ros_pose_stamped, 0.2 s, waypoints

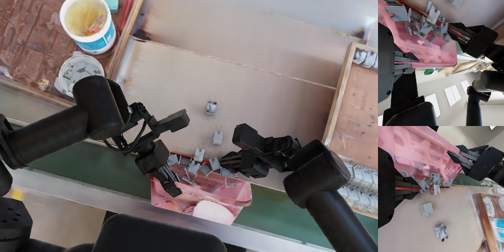R 271 -89 26, -24 63 -74, 96 2 -29, 6. L 171 21 102, -59 -71 -38, -53 -1 85, 3. Camera 169 -15 1111, 16 4 -99, 27 -96 0
right_pose: {position: {x: 0.2714, y: -0.0886, z: 0.0263}, orientation: {x: -0.689, y: -0.629, z: -0.133, w: 0.335}}
right_gripper: {position: 0.0064}
left_pose: {position: {x: 0.1710, y: 0.0207, z: 0.1018}, orientation: {x: 0.706, y: -0.436, z: -0.076, w: 0.553}}
left_gripper: {position: 0.0031}

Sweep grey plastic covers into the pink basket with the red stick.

right_pose: {position: {x: 0.2444, y: -0.0887, z: 0.0262}, orientation: {x: -0.683, y: -0.631, z: -0.102, w: 0.354}}
right_gripper: {position: 0.0000}
left_pose: {position: {x: 0.1703, y: 0.0199, z: 0.1021}, orientation: {x: 0.706, y: -0.435, z: -0.077, w: 0.554}}
left_gripper: {position: 0.0000}
